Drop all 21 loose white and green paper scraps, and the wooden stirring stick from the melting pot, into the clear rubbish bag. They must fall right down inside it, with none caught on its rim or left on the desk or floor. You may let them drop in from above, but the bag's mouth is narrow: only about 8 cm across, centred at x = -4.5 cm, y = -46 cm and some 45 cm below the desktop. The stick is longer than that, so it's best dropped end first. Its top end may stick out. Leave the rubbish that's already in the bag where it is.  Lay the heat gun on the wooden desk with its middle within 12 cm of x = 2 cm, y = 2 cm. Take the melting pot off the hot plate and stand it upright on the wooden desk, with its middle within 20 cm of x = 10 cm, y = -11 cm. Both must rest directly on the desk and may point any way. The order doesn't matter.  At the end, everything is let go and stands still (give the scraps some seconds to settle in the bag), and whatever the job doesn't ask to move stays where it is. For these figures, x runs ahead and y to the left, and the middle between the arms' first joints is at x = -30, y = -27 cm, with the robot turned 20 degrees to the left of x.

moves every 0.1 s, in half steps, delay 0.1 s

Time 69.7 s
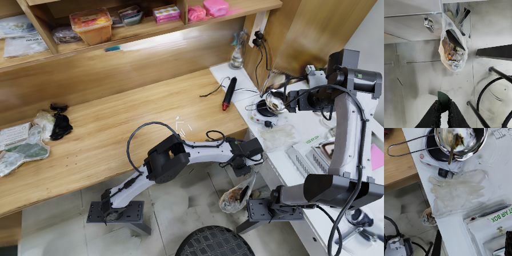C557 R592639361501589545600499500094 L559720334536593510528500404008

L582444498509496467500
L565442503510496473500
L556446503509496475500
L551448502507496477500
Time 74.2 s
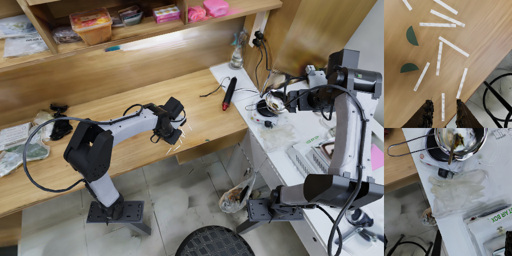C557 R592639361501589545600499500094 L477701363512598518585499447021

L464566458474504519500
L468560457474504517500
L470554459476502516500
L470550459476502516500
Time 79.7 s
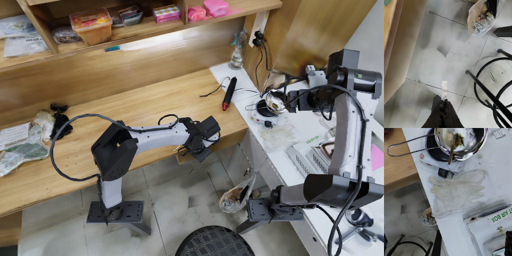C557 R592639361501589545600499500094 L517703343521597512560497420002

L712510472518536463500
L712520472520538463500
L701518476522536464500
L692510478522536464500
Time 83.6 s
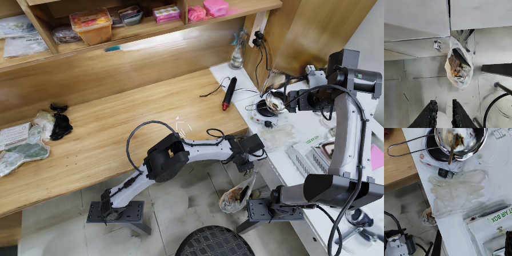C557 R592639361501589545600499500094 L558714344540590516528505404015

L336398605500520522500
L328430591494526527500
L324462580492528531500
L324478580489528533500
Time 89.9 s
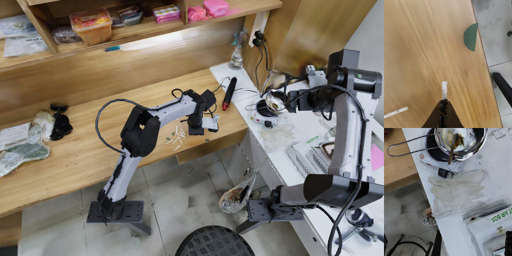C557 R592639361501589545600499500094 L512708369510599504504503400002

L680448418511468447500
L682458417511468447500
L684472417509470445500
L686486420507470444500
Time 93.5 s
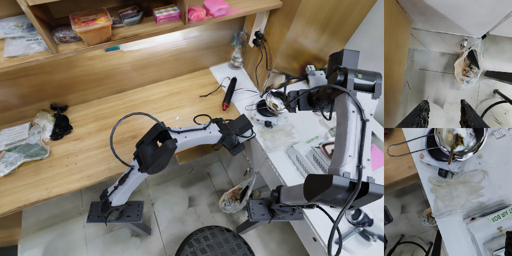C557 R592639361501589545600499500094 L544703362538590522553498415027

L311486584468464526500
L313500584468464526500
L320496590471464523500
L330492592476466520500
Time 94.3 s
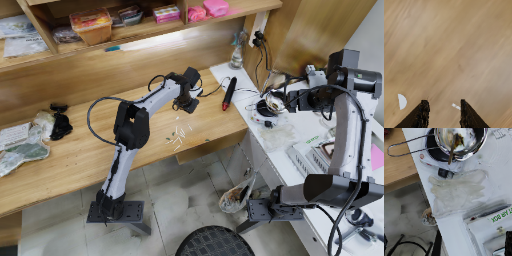C557 R592639361501589545600499500094 L493700404514597521586499449027

L430576484467494522500
L458558467472500519500
L474540466479502514500
L482524468483504511500
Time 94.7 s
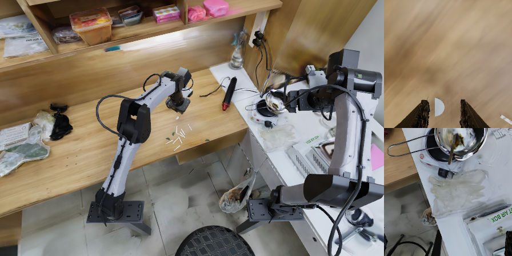C557 R592639361501589545600499500094 L485708406507599513589500453027

L484518470486504509500
L484516470486504509500
L484516470486504509500
L484516470486504507500
L484516470486504507500
L485516474486502507500
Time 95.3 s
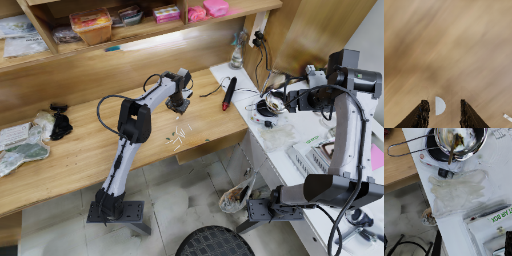C557 R592639361501589545600499500094 L485708405506599512588500453027

L488516477489502506500
L493514484491502504500
L495510493
L498506498
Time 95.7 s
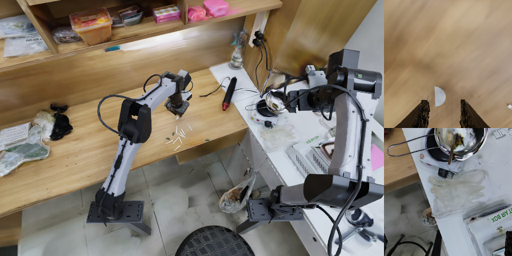C557 R592639361501589545600499500094 L483709403503600507588500452027

hold
hold
L504496503
L504496503
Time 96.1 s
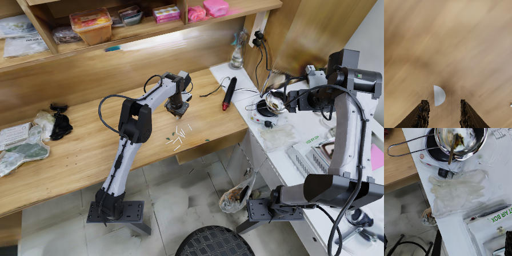C557 R592639361501589545600499500094 L483710402503600506587500452027

L502496502
L502496502
L502496502
L504496503
L502496502
L502496502
hold
L502498502
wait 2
L497502504500498500500
L493506505500494500500
L493516503498496502500
L496526499496496501500
L495532497493496503500
L495534497493496503500
L496526499
L496514501
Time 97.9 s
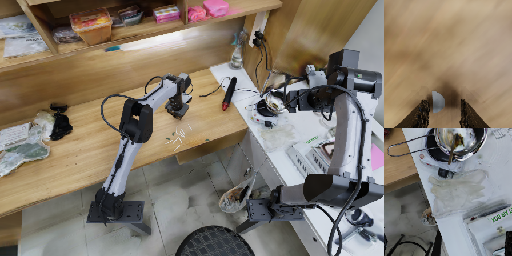C557 R592639361501589545600499500094 L483713402501600504587500452027

L498508502
L498506502
L498506502
L498506502
L498506502
L498506502
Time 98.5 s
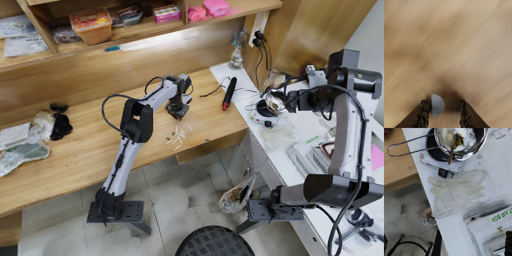C557 R592639361501589545600499500094 L483714402501600503588500452027

L498506502
L498506502
L498506502
L498506502
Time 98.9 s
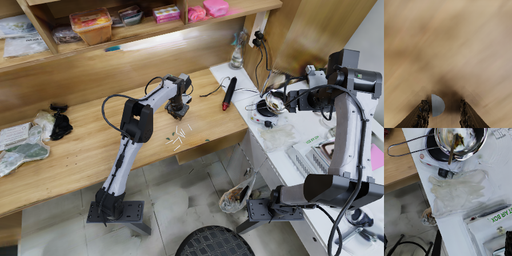C557 R592639361501589545600499500094 L483714402501600503588500453027

L496506499
L496504499
L498504500
L496504499
L496504499
L498504500
L498504500
L498504498
L498504498
L498504498500500500472
L498504498500500500472
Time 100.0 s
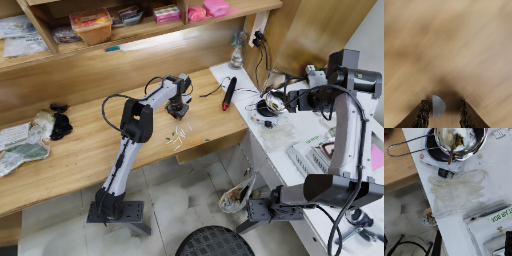C557 R592639361501589545600499500094 L483714402502600504588500453009

L499504496498502502491
L497504493498502502492
L497504495498502502492
L499504496500502502492
L499504496
L499504496
L499504496
L497504495
L497504495
L497504495
L499504496
L497504495
L497496495500500502508
L499486496502500500500
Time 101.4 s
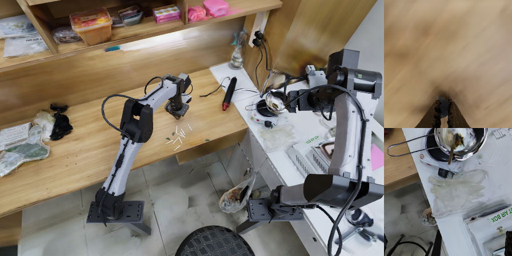C557 R592639361501589545600499500094 L483714402502600504588500453008

L518452481507506495500
L538418465515512489500
L589414424516524483500
L639408398519536475500
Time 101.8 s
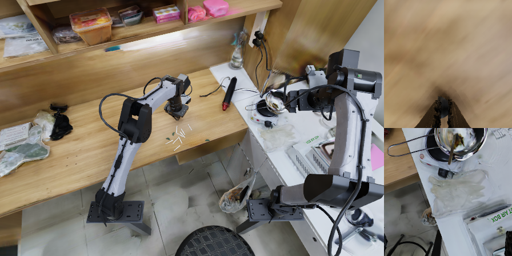C557 R592639361501589545600499500094 L482713398502600503588500452009

L691408384525546468500
L711412376526550462500
L705420377524546460500
L694426380523542460500
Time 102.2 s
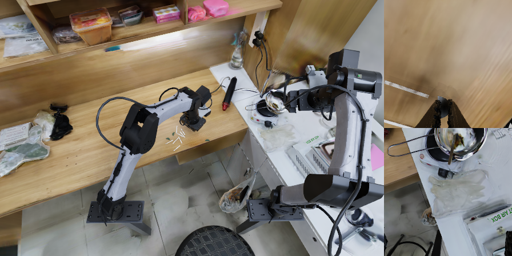C557 R592639361501589545600499500094 L510710376511599507572497430009

L689440384523540458500
L692450382525542458500
L692466378525542458500
L694478378525542458500
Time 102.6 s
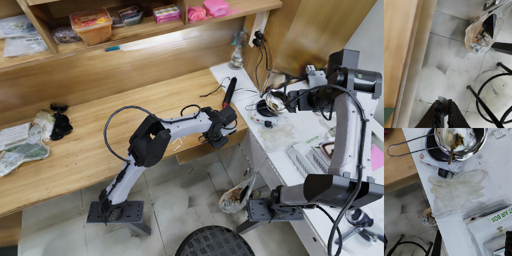C557 R592639361501589545600499500094 L536710356526596511553495415009

L680498390524536462500
L668516400523532468500
L640502426520524471500
L623476450521520469500
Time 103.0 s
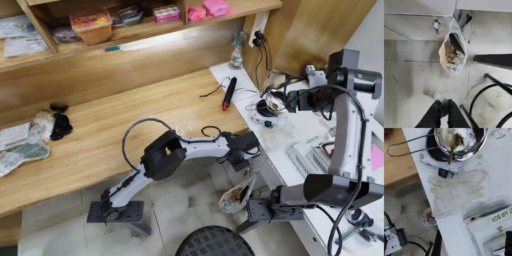C557 R592639361501589545600499500094 L558719337537592510535496406009

L593452476518512473500
L571446490517508475500
L551448498514506480500
L539454498511504484500
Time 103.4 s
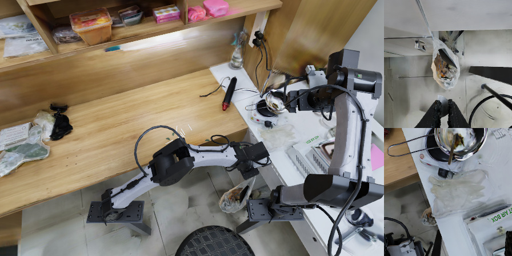C557 R592639361501589545600499500094 L565719334543590512532497405009

L535456497511504486500
L533456497509504487500
L533458497509504487500
L534458495509506487500
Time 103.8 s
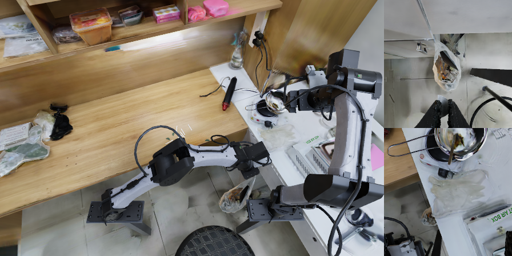C557 R592639361501589545600499500094 L566718335544589513532498405009

L528464493508506489500
L520472492506504491500
L513480495503502495500
L508482502
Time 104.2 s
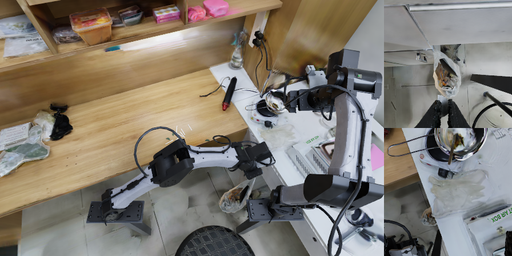C557 R592639361501589545600499500094 L569716333547587515530500405009

L505484505
L501488504
L500490502
L500492502
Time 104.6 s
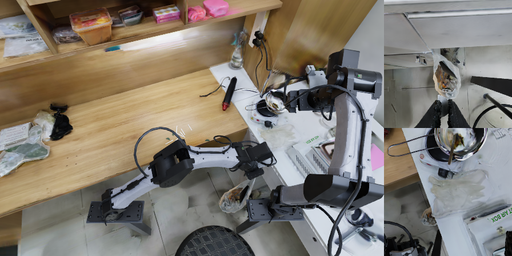C557 R592639361501589545600499500094 L570715333548587515530500405009

L500492502
L500492502
L500492502
L500492502
L500492502
L500492502
L500492500
L500494500
L500494500
L500494500
L500494500
L493492503500500500518
L487488505500500500518
L451478519497496505510
L416476530495494513500
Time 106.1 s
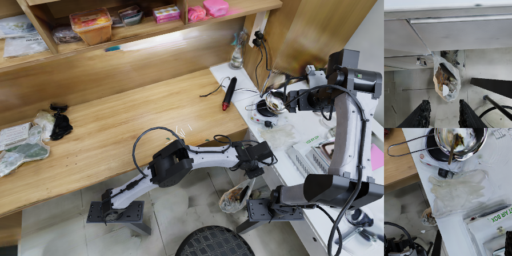C557 R592639361501589545600499500094 L570711333549586515530500405026

L373470552492490521500
L346466566489486524500
L323474568486486530500
L316484560483488533500
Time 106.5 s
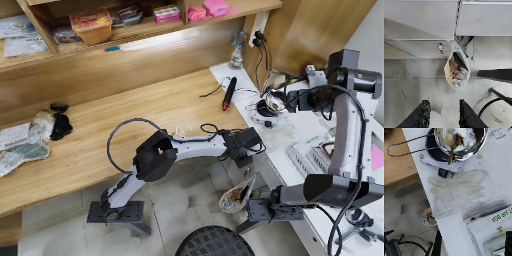C557 R592639361501589545600499500094 L554702344544588519538501407026

L312508551481490535500
L310528543478492536500
L306546538476492538500
L311548537476492536500
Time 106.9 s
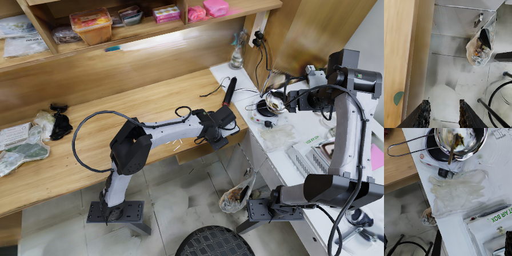C557 R592639361501589545600499500094 L523696360529593521549504413026

L317546534477492534500
L320544533477492532500
L340550522476494530500
L355560511474496529500
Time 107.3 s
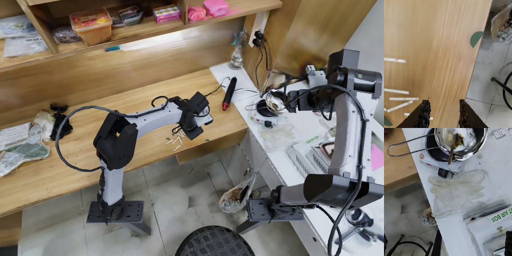C557 R592639361501589545600499500094 L497699372516597519557506418026

L396570489472502529500
L428580471470504527500
L455578460473506523500
L466578458473506521500
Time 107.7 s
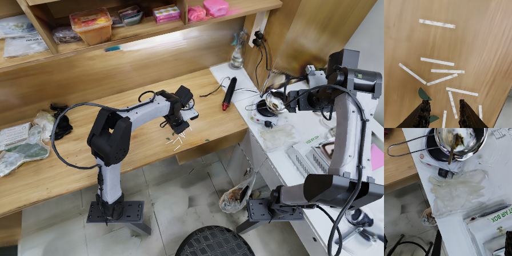C557 R592639361501589545600499500094 L486701376511598516559507419026

L470570459474504519500
L471564461476504518500
L472562459476502518500
L473560462478502516500
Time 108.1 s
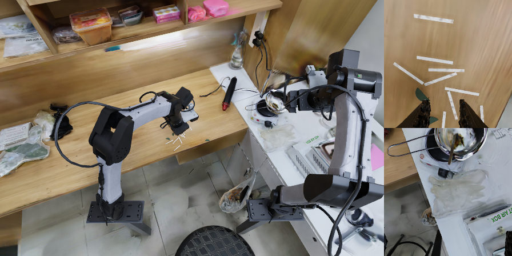C557 R592639361501589545600499500094 L486702375510598515557506418026

L473560462478502516500
L475554464479502514500
L483534474485502511500
L492512488493500505500
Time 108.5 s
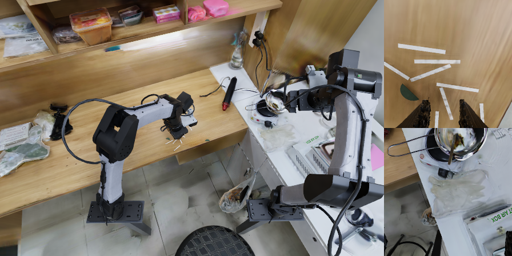C557 R592639361501589545600499500094 L483710371503600505556503417026

L499500496
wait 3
L497502504
L493506505498500500500
L493516503495500503500
L492526498493500505500
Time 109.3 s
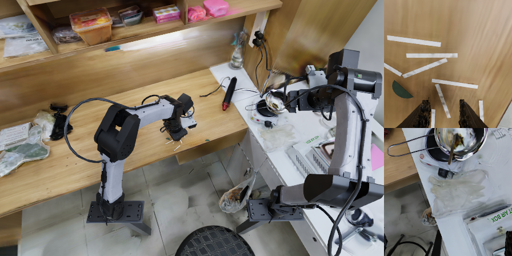C557 R592639361501589545600499500094 L482710370503600504556502417026

L492530498493500505500
L494522501
L495512503
L497506505
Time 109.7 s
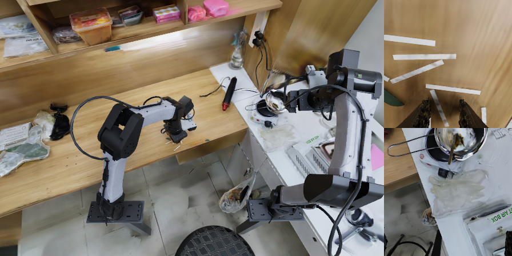C557 R592639361501589545600499500094 L482714369500600501556501417026

L497506505
L499506506
L499506506
L499506506
L499506506
L499504506
L499504506
L499504506
L499504506
L499504506
L499504504
L499504504500500500474
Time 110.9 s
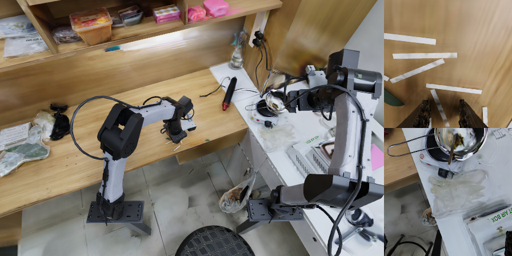C557 R592639361501589545600499500094 L481714369500600500556500417026

L499504504500498500474
L499504504500500500491
L502504500
L502504500
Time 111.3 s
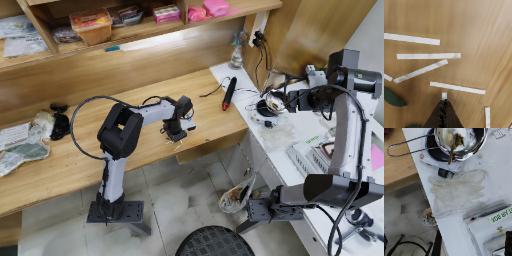C557 R592639361501589545600499500094 L481714370501600501556500417002

L502504500
L502504500
L502504500
L502504500
L502504500
L502504500
L502504500
L502504500
L502504500
L502496500502500500508
L502488500502500498500
L517454495510502492500
L533422488520502484500
L587412465521508476500
L641406451523512468500
L686420440522516464500
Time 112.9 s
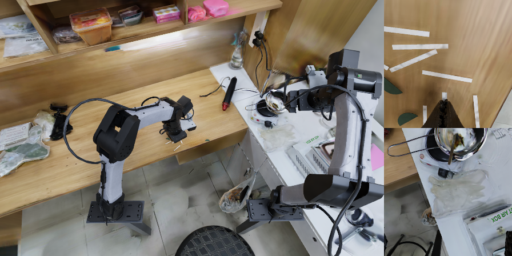C557 R592639361501589545600499500094 L487709366505600506553502415002

L699436435516514462500
L704440442515510458500
L705450444511508457500
L705476438508508459500
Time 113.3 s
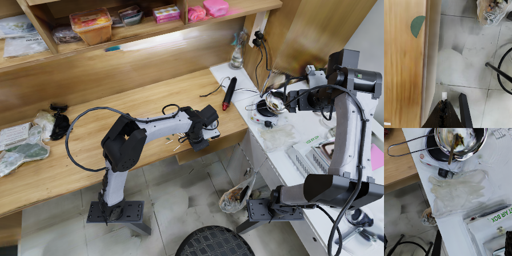C557 R592639361501589545600499500094 L515704354518598512543503410002

L702494433506510460500
L702508431506510460500
L703512433508510459500
L694508440508510459500
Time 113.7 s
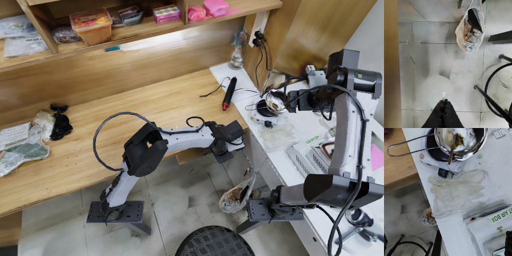C557 R592639361501589545600499500094 L541711343529595513535502406002

L683502444510508459500
L652488458510506463500
L629478467509504467500
L594468480508500473500
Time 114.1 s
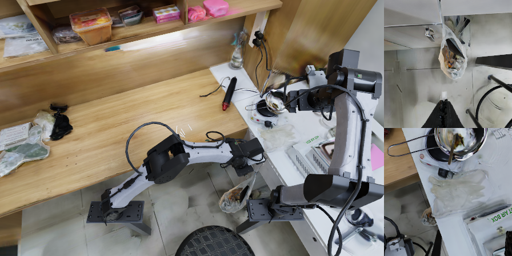C557 R592639361501589545600499500094 L561718335540591512529500404002

L571460490507498477500
L550460494506498481500
L544460495504498482500
L542460492504498482500
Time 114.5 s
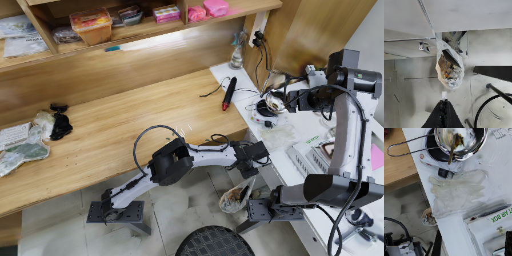C557 R592639361501589545600499500094 L565718335542590513529501404002

L540462492503498484500
L540462492503498484500
L536466493503500486500
L524480493502500490500
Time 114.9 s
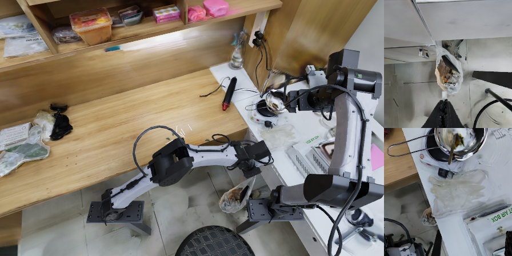C557 R592639361501589545600499500094 L569715334547587515530500404002

L511492496
hold
hold
hold
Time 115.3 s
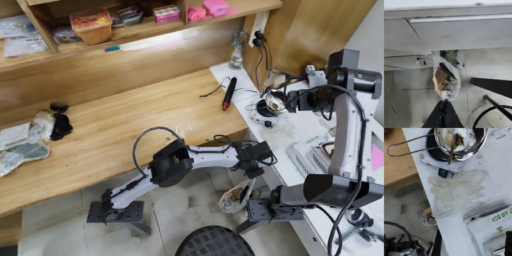C557 R592639361501589545600499500094 L570714334549586515530500405002

L491498506500498502516
L483496511498496502516
L451482531491482504510
L416468550482470509500
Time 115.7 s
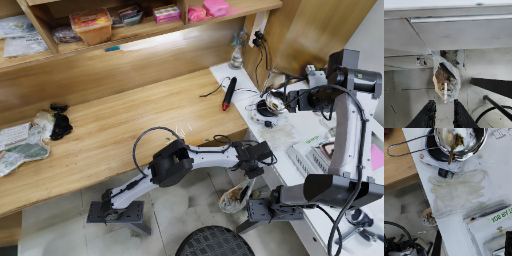C557 R592639361501589545600499500094 L570714333548586515531499405018

L372446578473454511500
L344408603469442510500
L327392609467434510500
L321400596465432511500
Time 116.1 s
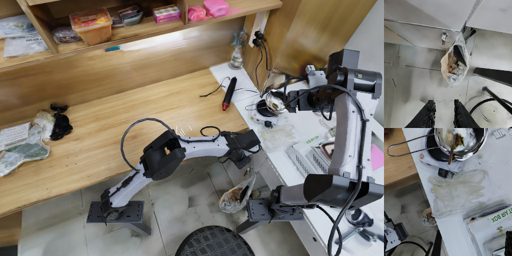C557 R592639361501589545600499500094 L550709351538591518557493418018

L313440578462432515500
L305474566458432518500
L299496563459430520500
L301498565461428521500
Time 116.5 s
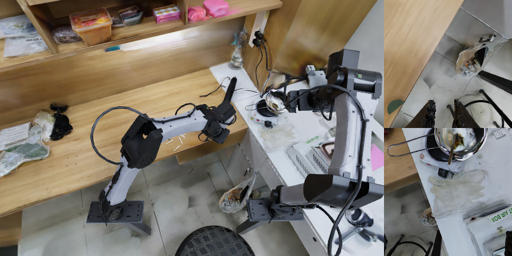C557 R592639361501589545600499500094 L528702368528594519581488442018

L308492561466428517500
L317486558470430516500
L335492546474436517500
L355500538476444518500
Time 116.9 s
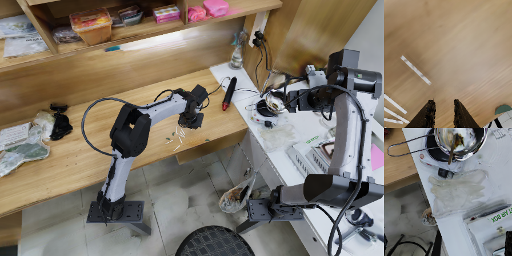C557 R592639361501589545600499500094 L496705385513598515598490484018

L399518514478462516500
L428542491476476518500
L453546472474488517500
L466534468479494514500
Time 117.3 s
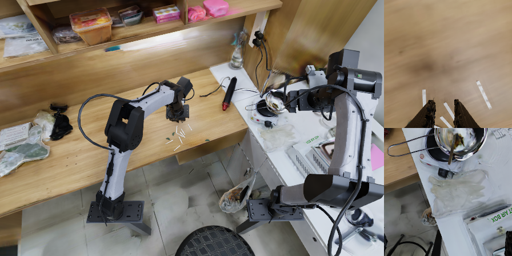C557 R592639361501589545600499500094 L485708391506599511600494501018

L475512474484498509500
L478498477488498508500
L478496477488498508500
L479498475488498508500
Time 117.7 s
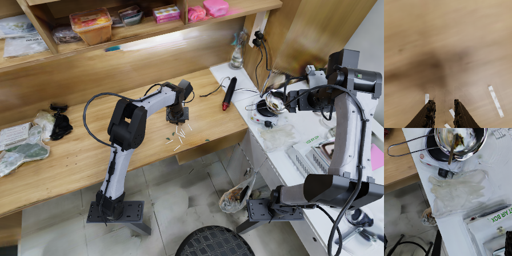C557 R592639361501589545600499500094 L485710391506599509600494502018

L477500475488500508500
L477502475488500508500
L480502476488500508500
L484500480491500506500
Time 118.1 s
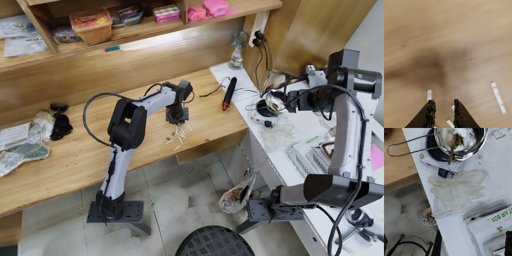C557 R592639361501589545600499500094 L484710389504600506600496502018

L488500487495500503500
L493500494
hold
hold
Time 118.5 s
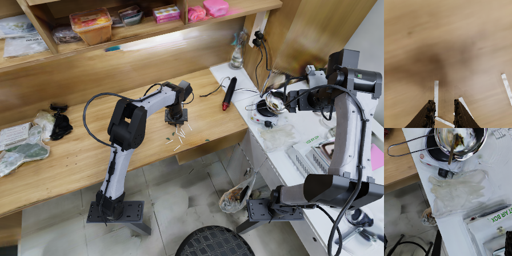C557 R592639361501589545600499500094 L483710387502600504600498502018

hold
hold
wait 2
L501494504
L503492505
